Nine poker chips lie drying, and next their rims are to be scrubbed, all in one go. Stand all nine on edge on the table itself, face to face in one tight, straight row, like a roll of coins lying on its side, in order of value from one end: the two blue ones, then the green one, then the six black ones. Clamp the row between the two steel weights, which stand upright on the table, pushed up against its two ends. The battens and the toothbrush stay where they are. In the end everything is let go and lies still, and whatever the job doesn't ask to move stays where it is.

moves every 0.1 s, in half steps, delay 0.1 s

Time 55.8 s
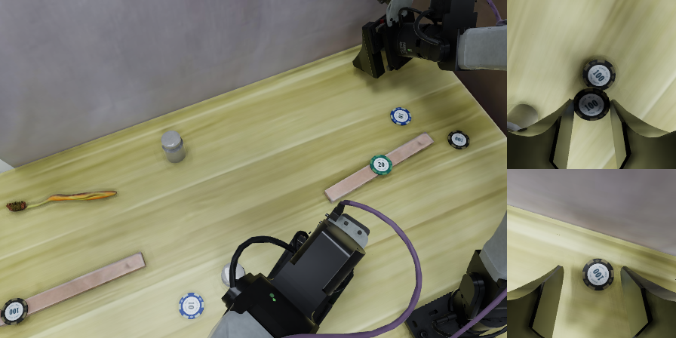C564 R556666395445556561575501566062 L518665279529587539580500440039

hold
R505506503 L512502508
R510510503 L524502514
R510510503 L522504514
R510518503 L519510512
R508524502 L514514512
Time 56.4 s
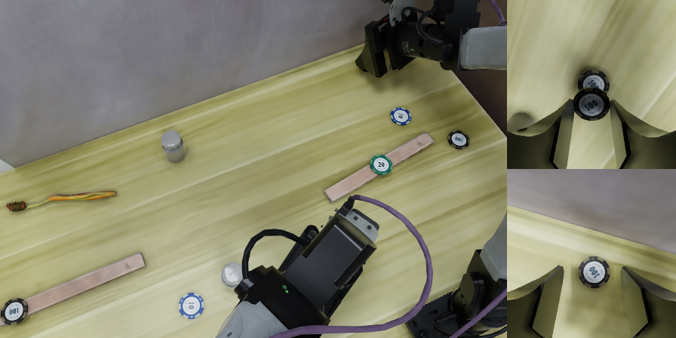C564 R557666396445556562576501565062 L522665281529587539580500440039

R505528503 L512514511
R502532501 L509514509
R498536499 L504516506
R496540498 L501518507
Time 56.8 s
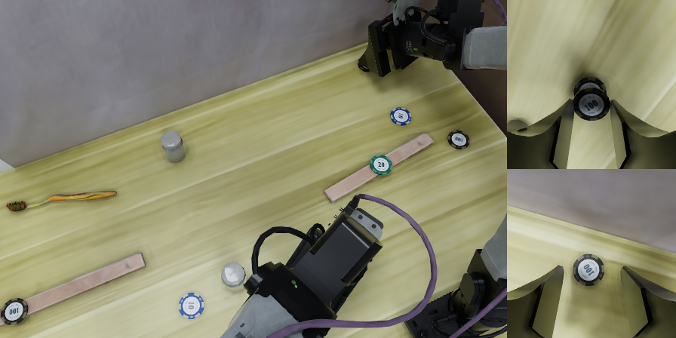C564 R559666396446556563576500565062 L524666282529588538580500440039

R495544497 L498518504
R496550494 L496522500
R496552494 L492524498
R496550491 L491524495
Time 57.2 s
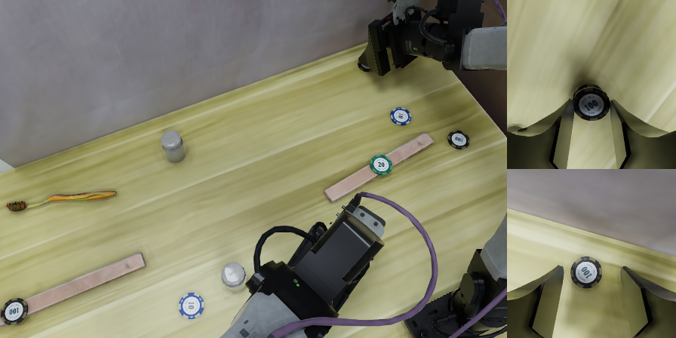C564 R559666397446555564576499565062 L525667283531587539580499440039

R496548491 L488524494
R496546491 L485524490497498505490
R495546488495496502500 L485522490497498505490
R495546488495496502500 L483524489496498507490
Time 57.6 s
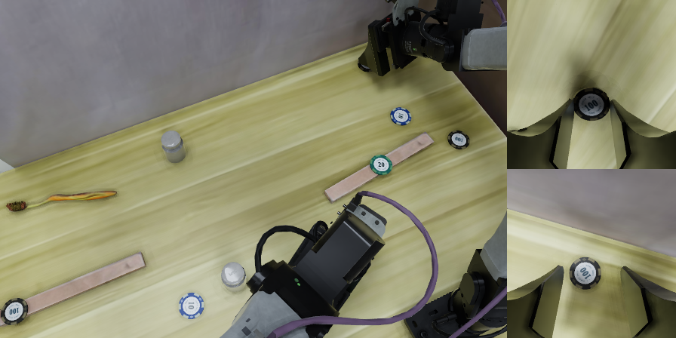C564 R559667398446555564576499565062 L526667284531586540580499440039

R496540487495496502500 L484524487496498507490
R495524488 L486520488497500505490
R496506496 L490512493
R495502497 L496504498
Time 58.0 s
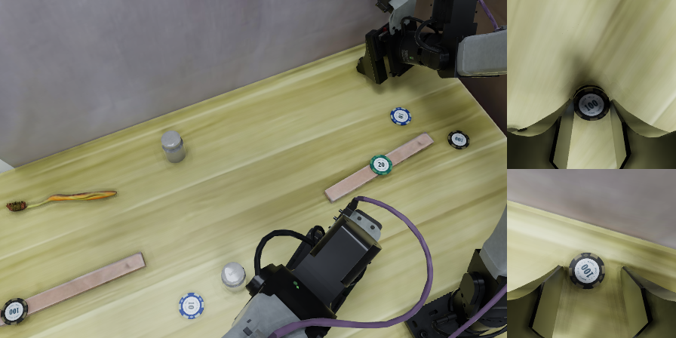C564 R559672397446556563576500566062 L524670282529588539580500440039

R497504496
R499504497
R499502497
hold
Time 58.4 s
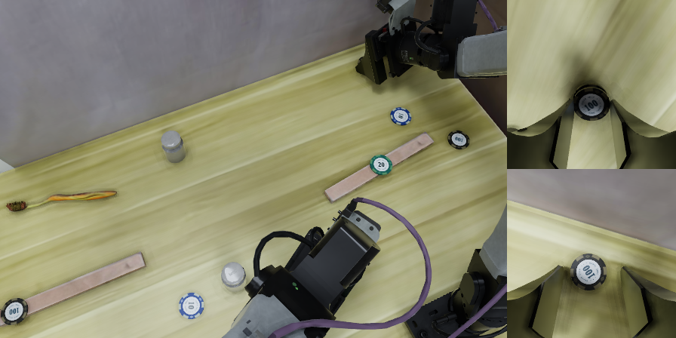C564 R558672397445555562575500566062 L524670282529587539580500440039

hold
hold
R499504497
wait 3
R501502498498502499464 L500500500500500500522
R499502497498502499464 L500498500500500500522
R499502497498502499478 L500498500500500500517
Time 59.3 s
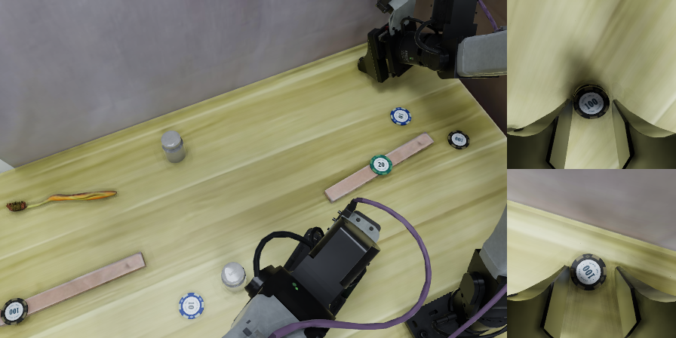C564 R558672397445555562575500566044 L524670282529587539580500440051

R501502498498502499488
R501502498498500499488
R501502498498502499488
R501492498 L500490500
R501482498 L500480500
R503460499 L500458500
R503438499 L499436502
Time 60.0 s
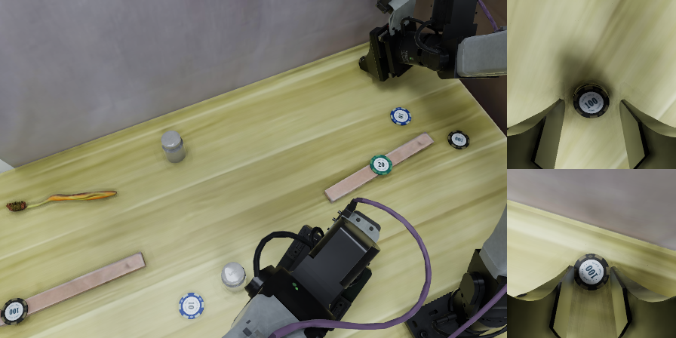C564 R558672396445555562575500566038 L524670282528588539580501440060

R497430483498492499490 L487416518
R492422471503482499490 L473406531504500496500
R489420477509478500490 L466424528
R482422469513470502490 L455436531501504498500
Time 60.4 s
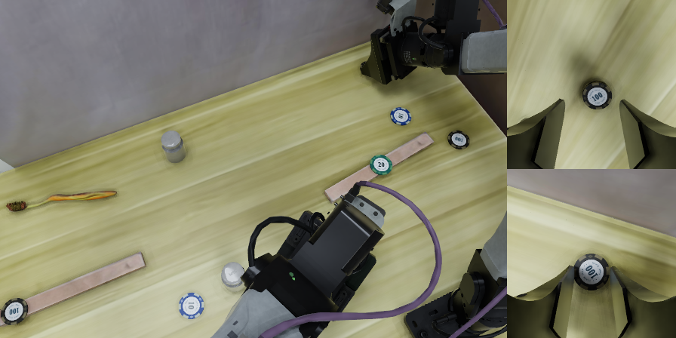C564 R558670392443559557573504568038 L522660286529586542581502441060

R480430456512464504490 L454440533499508497500
R479436444510462503490 L453436539501510494500
R478442433509460505490 L452432545504510493500
R477446426509460505490 L455430545505512491500
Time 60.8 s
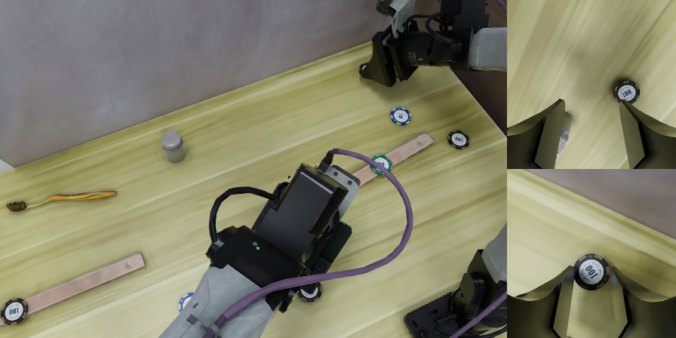C564 R556665386436559549562503578038 L514654294528585544582502443060

R477448426509460505490 L458434544504514493500
R476450423509458505490 L456436543505514491500
R475452420509458505490 L455440545503514490500
R473454417508458506490 L455448545502514492500
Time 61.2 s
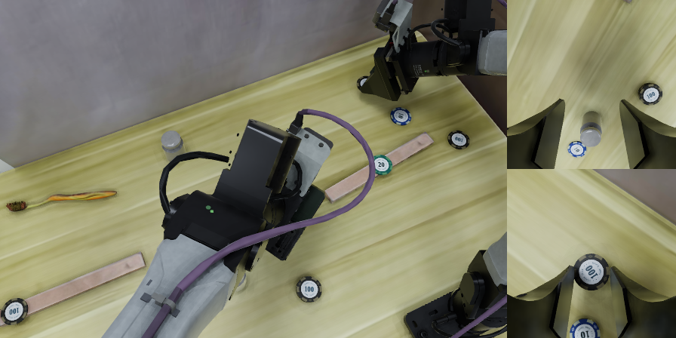C564 R553663375428559537548503588038 L505645303530583548582503443060

R472456414506458505490 L456454547500514491500
R468456412506458505490 L459464546499516493500
R469458410505458507490 L457470545497516492500
R465460404505458507490 L456470547499514493500
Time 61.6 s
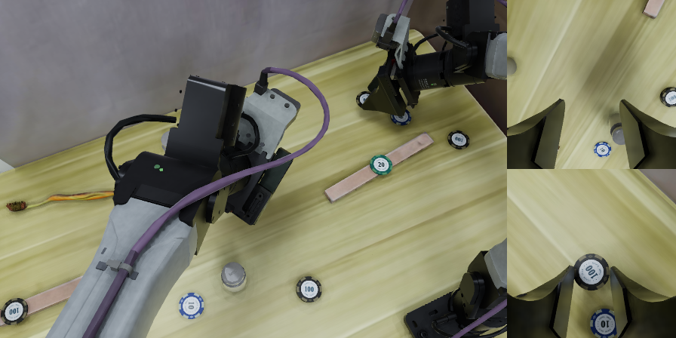C564 R551661364423559525533502595038 L496638313533580550581503442060

R461460400504456509490 L455470549500514491500
R460462401504456509490 L456472547501514489500
R462460402504456509490 L455480549501514489500
R464462399503458508490 L454484551501514489500
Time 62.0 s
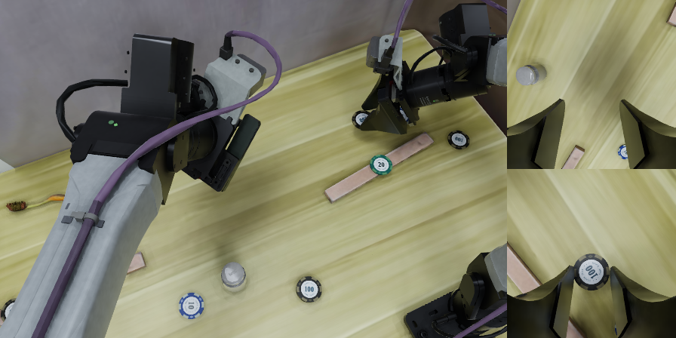C564 R548660353420558511514501599038 L486634323535578552581503441060

R465464397502458510490 L456488552501514489500
R466464395500458509490 L456498552502514487500
R467466396500460509490 L456506552502514487500
R467466396500460509490 L459512551502514487500
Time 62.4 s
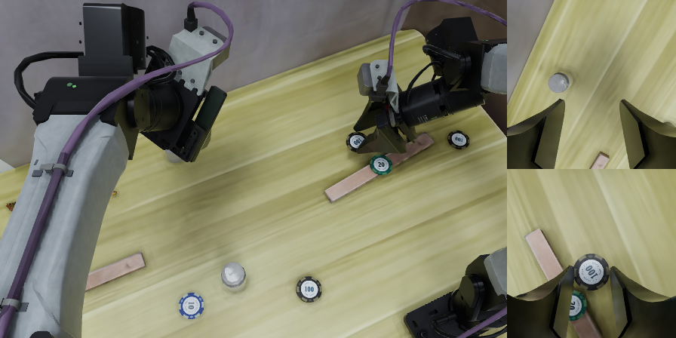C564 R544660340419559496495501600038 L476634333537576553580503440060

R468466394499462511490 L466530545502514487500
R469466397499462511490 L471546539502512487500
R471466398497462510490 L478554536504512488500
R470468395495462509490 L486556536507510490500
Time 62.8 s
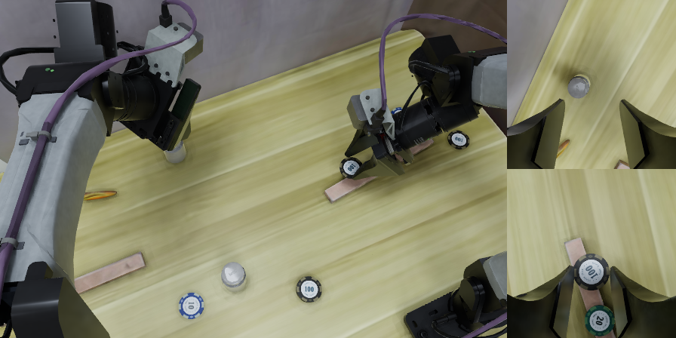C564 R540659327421559481476500597038 L468641340540576551579500438060

R470468391495460509490 L494556530509510491500
R475470398495466509490 L501552521507508490500
R477472399496464507490 L504550515505508491500
R477474399495464506490 L503544513505506491500
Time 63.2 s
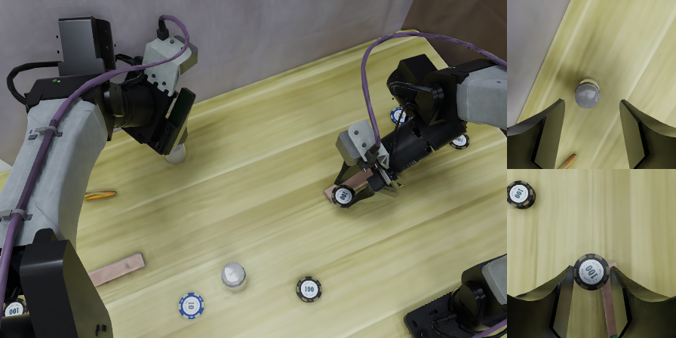C564 R536659314426558466458500591038 L466649343542575552578500437060

R479474404495466506490 L504534511505506491500
R482478403493466505490 L505524507504506493500
R484480407493468505490 L505514507504506493500
R484480411493470505490 L504510504504506493500
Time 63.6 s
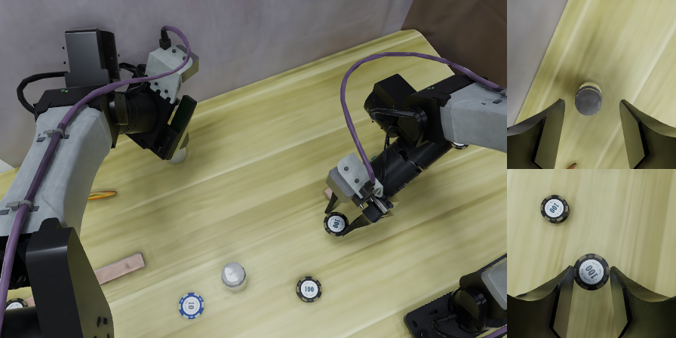C564 R532659302434558452441500581038 L466654343542574552577501437060

R490486423493476505490 L505510503502506492500
R490490439495484506490 L506510501500504491500
R489492450495488506490 L506508501500504491500
R486490461498492508490 L504508500499504493500
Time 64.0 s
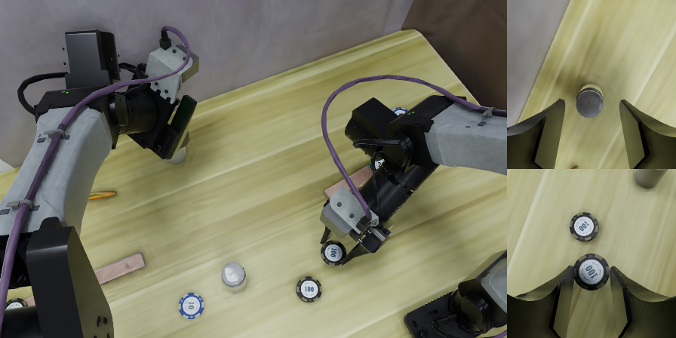C564 R531661291442558443431502572038 L466654344543573553577501436060

R486484475498496508490 L503506499
R488484485498500508490 L503504499
R489488490498500508490
R491494491496500507490
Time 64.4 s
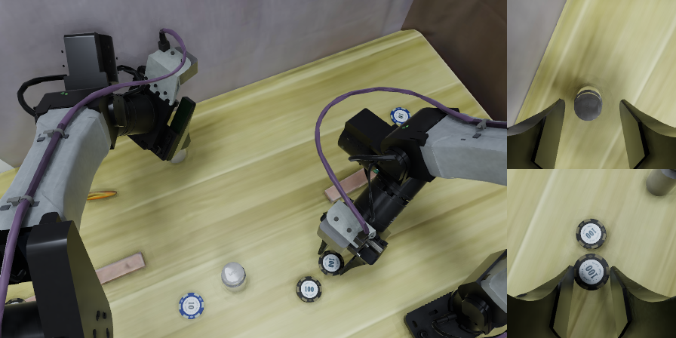C564 R530663288444558441429501570038 L467655344546572552576499435060

R492496489496500507490
R492500489495500506490
R495498488493500505490
R495492488493500505490
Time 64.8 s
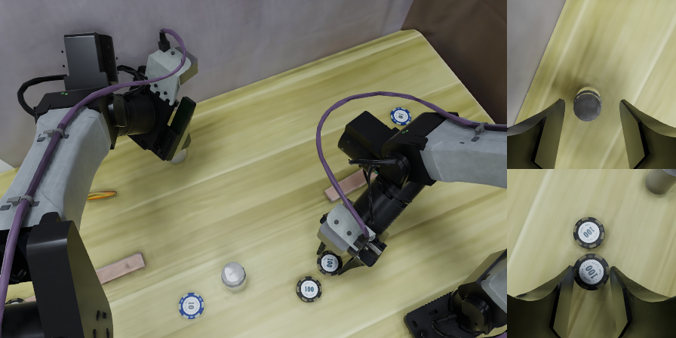C564 R530665289443558442429499570038 L467655344546572552576498435060

R495488488493500505490
R495486488493500505490
R495484488493500505490
R495484488493500505490
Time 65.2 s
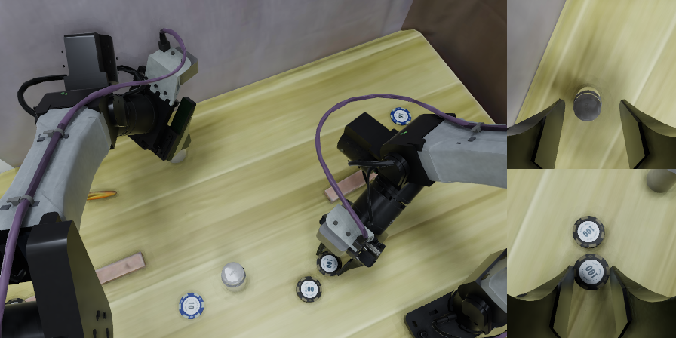C564 R530666289443558442429499570038 L467655344546572552576498435060

R495486488494500504490
R496488489495500502490
R500490491
R501492494
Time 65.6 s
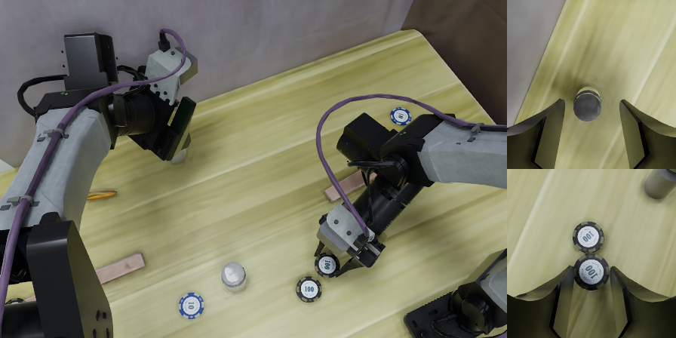C564 R529665288441556441429499570038 L467655344546572552576498435060

R503494495
R504496497
R503496499
hold
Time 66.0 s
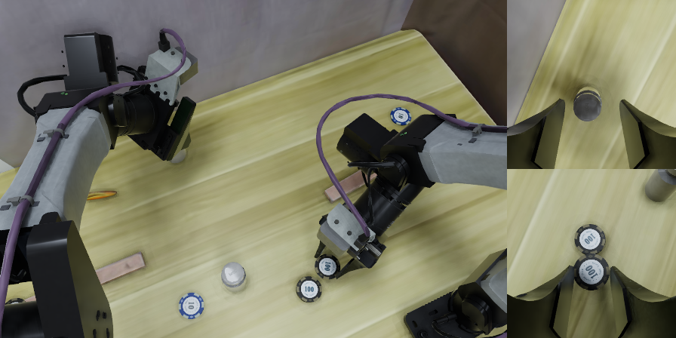C564 R529664287441555440429500570038 L467655344546572552576498435060

hold
hold
hold
hold
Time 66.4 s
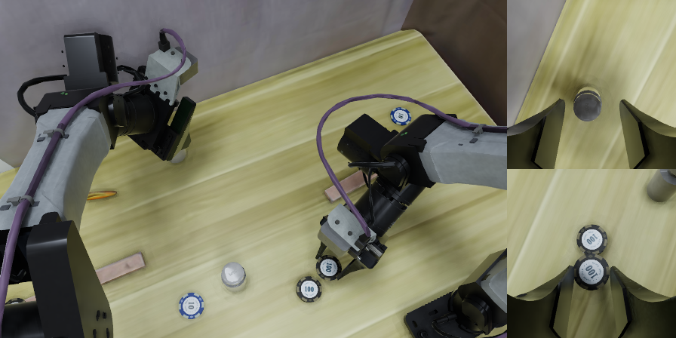C564 R529664287442555440429501570038 L467655344546572552576499435060

R483500485 L494508499
R468500470 L490516497
R465502471 L490518497
R465510480 L490530497
R464516491503508504490 L491538495
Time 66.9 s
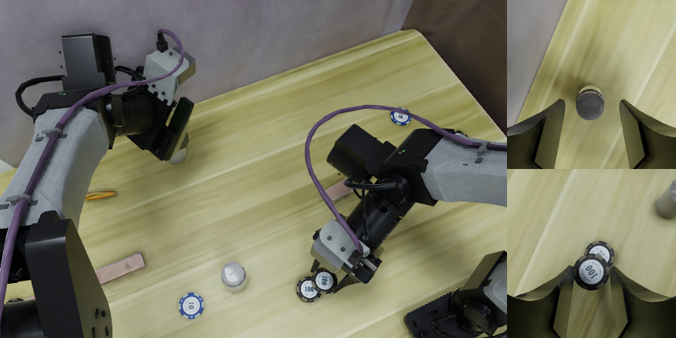C564 R527663281444555438427502568039 L466656344546572552576499435060

R468516493503506504490 L494540495
R472516502505506507490 L496542496
R477516511507504508490 L498536499
R482516513507504508490 L499532502
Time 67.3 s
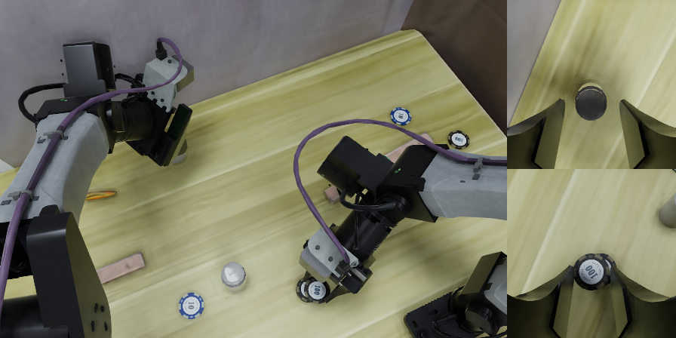C564 R524665278444555438428504570039 L465660343546573551576498435060

R485516512508502506490 L500532500
R488518510506500505490 L500528500
R491520509506500505490 L500528500
R491524509505500503490 L500528500
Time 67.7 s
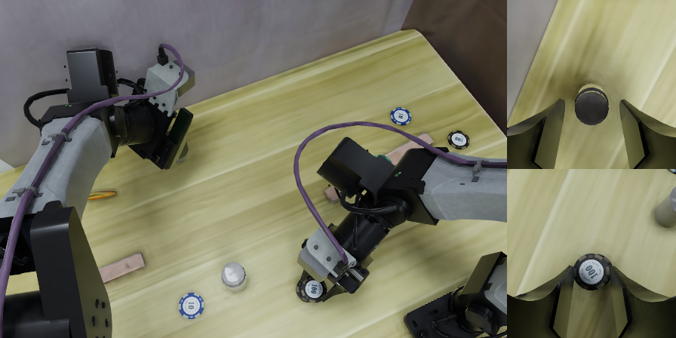C564 R523665279442555440429503570039 L465662343546573551576498435060

R492522507 L501524498
R492520507 L499522497
R494518508 L499516497
R495518506 L501514498
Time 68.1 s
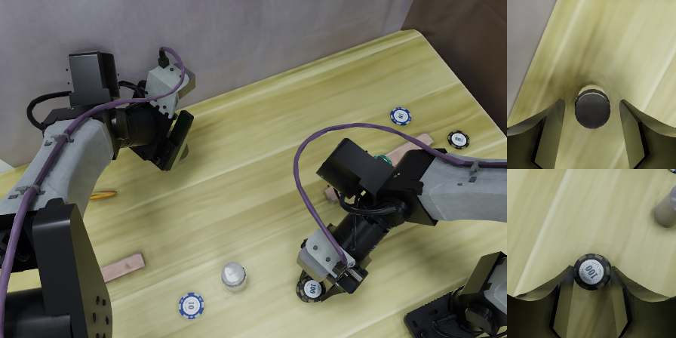C564 R523666279442555440429502570039 L465664344546573551576498435060

R495518506 L502516496
R495518506 L502516496
R495514506 L502512496
R495508506 L500504500
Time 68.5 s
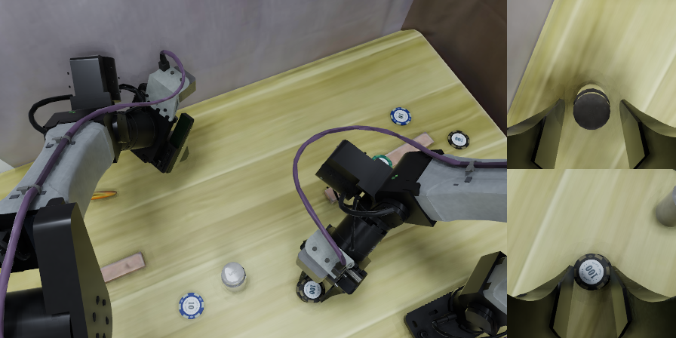C564 R523667279442555440429502570039 L465665343546573551576498435060

R497504505
R500504504
R501504503
R502504501 L504500497
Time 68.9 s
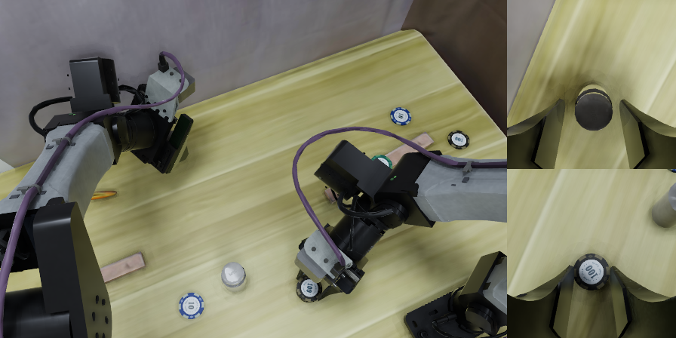C564 R522668279441555440429500570039 L464666343545572552576499435060

hold
hold
hold
hold
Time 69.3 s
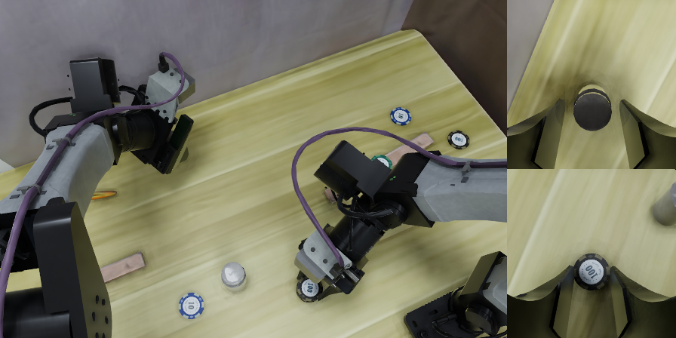C564 R522668280442556441429501570039 L465666343546572552576499435060

R502500501499500502522 L500500500500500500460
R500498500499500502522 L500500500500500500460
R500488500499500502518 L500490500500500500476
R499478502 L500482500500500500483
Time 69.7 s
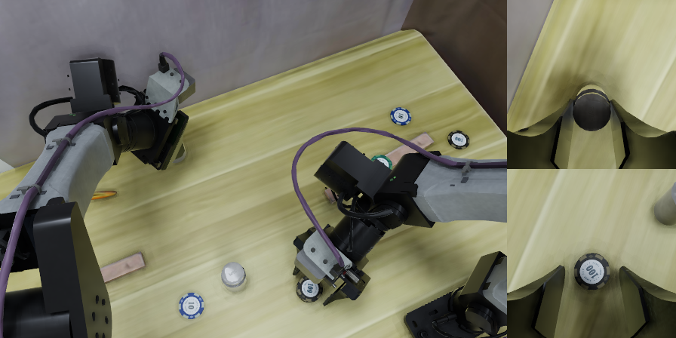C564 R522668280442556441429501570059 L465666343546572552576499435038

R497454501 L500460500500500500483
R497432501 L500438500500500500483
R492414507507508499500 L512416477500506500490
R493410510511518492500 L523396460502510501490
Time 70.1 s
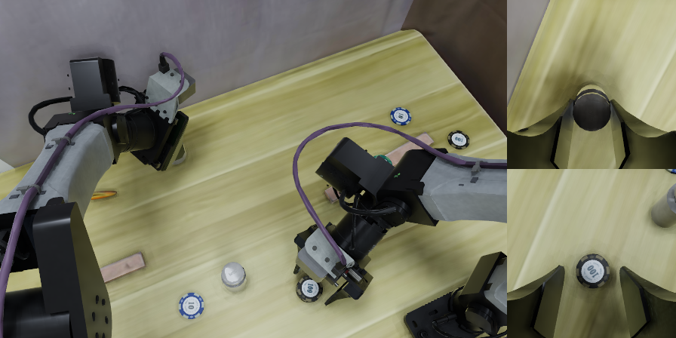C564 R522664280441556441429500571060 L465666342546573550576497435038

R506426514512524481500 L534394441508514502490
R516442522510530476500 L545392433513516500490
R522456527509532473500 L548400432518518500490
R529464528511532474500 L555416436519520498490
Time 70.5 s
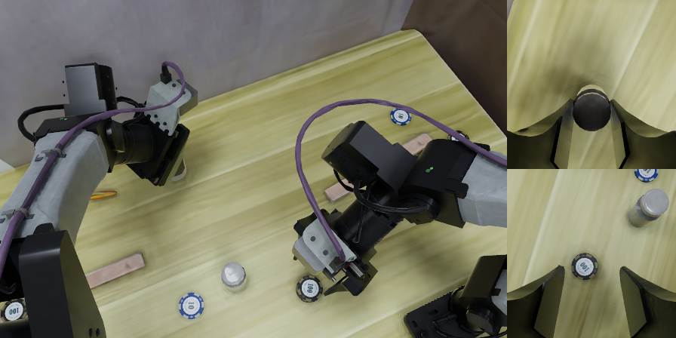C564 R521654282439562451436498577060 L467661331547576544573494432038

R528462532513532475500 L559430436517522497490
R528460534514530478500 L561438437518522496490
R530460538514530478500 L559442440518522496490
R535462542514532478500 L559446440521522495490
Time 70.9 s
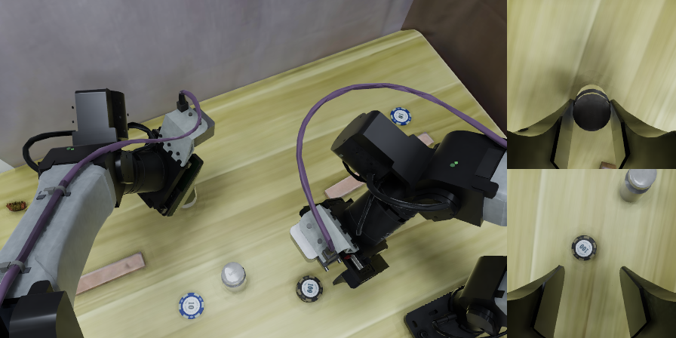C564 R525650286440571463448501585060 L473660318550577539568493427038

R537464543514532478500 L557448446522520496490
R545462552514536473500 L556462452523520494490
R553458563515540470500 L553472462525520495490
R562458572514544467500 L540482491525514495490
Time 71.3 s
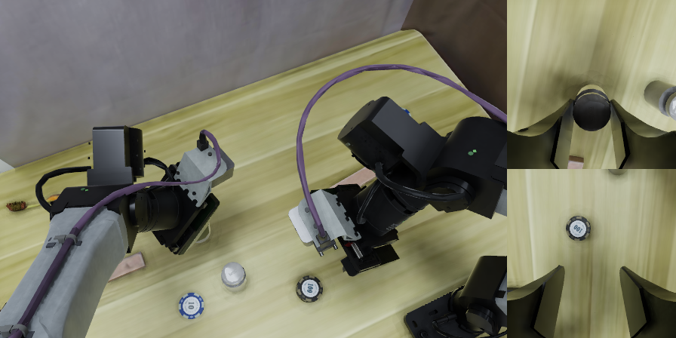C564 R529647291445580474460501591060 L480662303554578533561491422038

R570462574514544464500 L529486513525510495490
R578470573510544462500 L520470532528506494490
R582476573506542461500 L517462538528506494490
R565480553505532469500 L514462530522506496490
